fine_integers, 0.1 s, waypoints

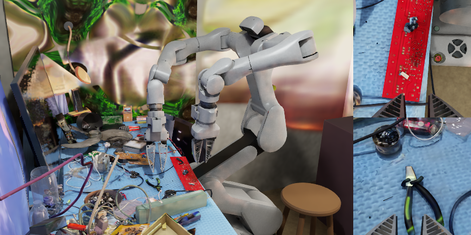R 537 216 55, 11 41 -91, 97 -25 1, 28. L 395 339 131, 1 -17 -98, -100 -4 0, 27. Camera 965 1626 817, -32 -88 -34, -94 34 0
53697,21626,5479,-22435,-17390,-4998,2820,39544,33882,13089,21728,-20885,1884,2687

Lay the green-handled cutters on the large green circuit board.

53651,22853,2871,-22284,-17508,-4850,2916,39619,33892,13189,21652,-20888,1882,2816
